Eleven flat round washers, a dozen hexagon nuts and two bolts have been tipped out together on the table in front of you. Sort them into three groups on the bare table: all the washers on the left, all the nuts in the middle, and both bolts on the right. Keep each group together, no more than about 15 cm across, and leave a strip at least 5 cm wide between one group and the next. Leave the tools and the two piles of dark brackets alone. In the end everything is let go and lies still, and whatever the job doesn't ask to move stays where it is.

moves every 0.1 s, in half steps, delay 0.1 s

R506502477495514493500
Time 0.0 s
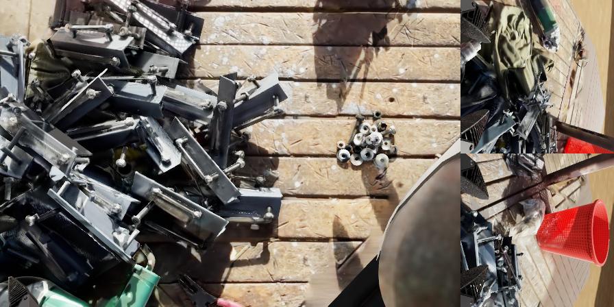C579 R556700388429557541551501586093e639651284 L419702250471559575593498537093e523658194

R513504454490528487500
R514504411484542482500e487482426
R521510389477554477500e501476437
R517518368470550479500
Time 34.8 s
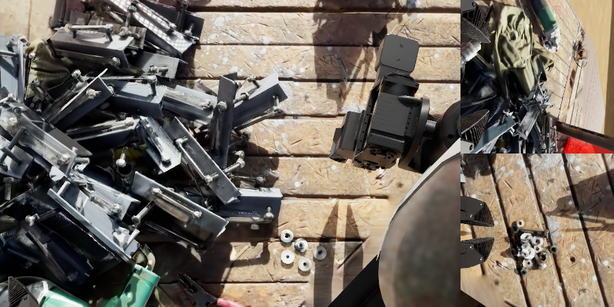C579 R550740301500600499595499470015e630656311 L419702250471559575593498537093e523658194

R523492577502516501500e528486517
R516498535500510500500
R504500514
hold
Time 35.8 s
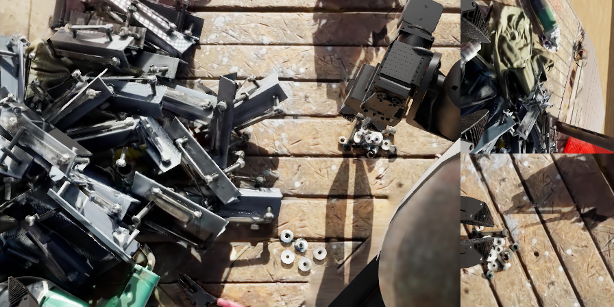C579 R554744314500600500590500456015e634655313 L419702250471559575593498537093e523658194

R500520500
R500512500
R499506502502500501485
R499502502500500500485
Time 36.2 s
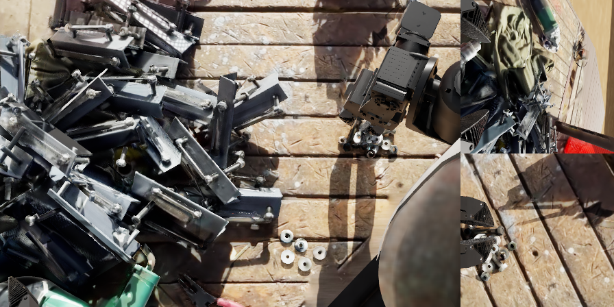C579 R554748314500600499590500456012e633655312 L419702250471559575593498537093e523658194

R500502500501500498491
R502502501501500498494
R500502500500500500494
R500502500500500500494
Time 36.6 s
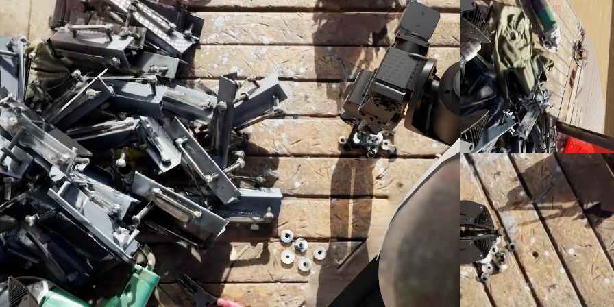C579 R554748314500600500590500456007e633655312 L419702250471559575593498537093e523658194

R502488501
R503476500
R500454500
R500442500
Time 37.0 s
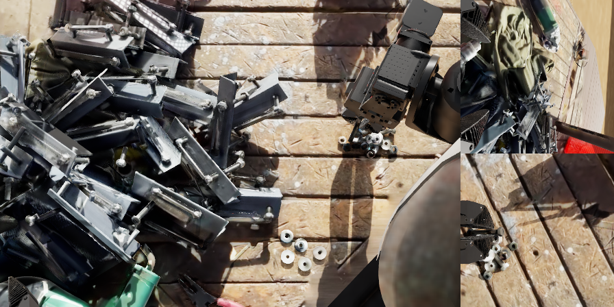C579 R554745314500600500589499455007e634655312 L419702250471559575593498537093e523658194

R497462500
R499488502
R503498500
hold
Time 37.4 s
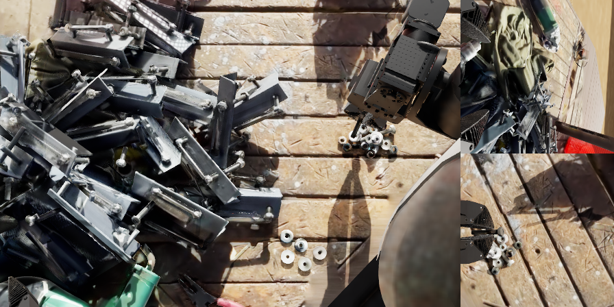C579 R554739314500600500590500455007e636653314 L419702250471559575593498537093e523658194

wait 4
R515500510500482500494
R534502519500466500494
R559504539501444498494
R573504547500426500494
R582504557503420500494
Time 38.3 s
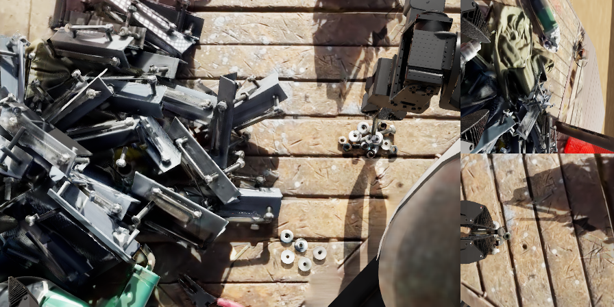C579 R562740318500600499599500486007e642646325 L419702250471559575593498537093e523658194

R582504557503420500494
R582502554500418500494
R584500558501420498494
R564518551503440500494
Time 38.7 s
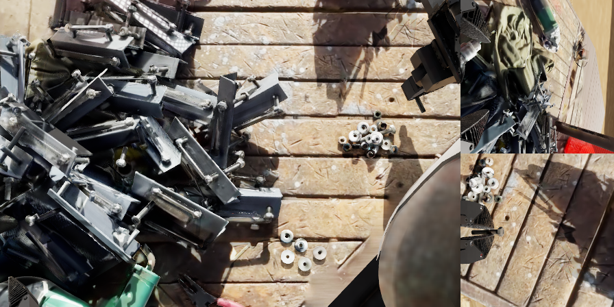C579 R579740327500600499590501544007e649630343 L419702250471559575593498537093e523658194

R546536536503456500494
R523538516501478498494
R508530509
R494518501499500502514
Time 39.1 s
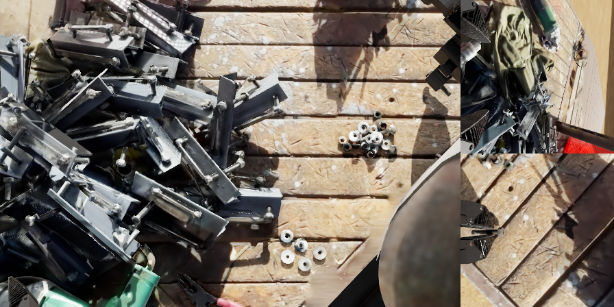C579 R587746333501600500575499566007e649625348 L419702250471559575593498537093e523658194

R497510500499500502506
R497504500e502508491
Re502508491
hold
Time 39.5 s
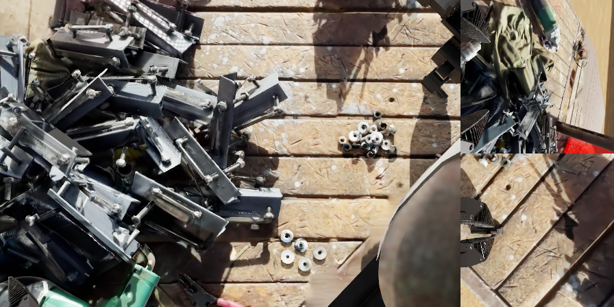C579 R587748333500600500575500566013e649626347 L419702250471559575593498537093e523658194

hold
hold
R497482500
R499464502
R477458490500508500512
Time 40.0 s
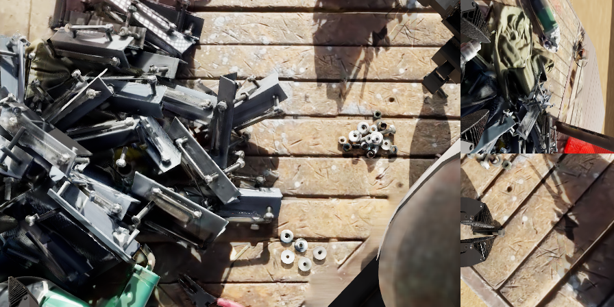C579 R587746333500600500575500566013e649626347 L419702250471559575593498537093e523658194

R459462478500514500512
R423478452499522502509
R403490442499530502500
R389492431498534503500
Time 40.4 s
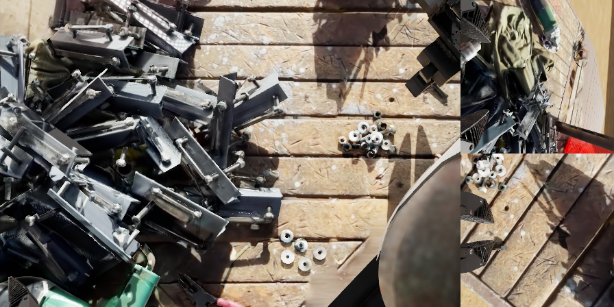C579 R577740328501600501583498556024e647630344 L419702250471559575593498537093e523658194

R393490436499534502500
R416492449499526502500
R438496462499518502500e466546453
R471500485500508500500e484524472
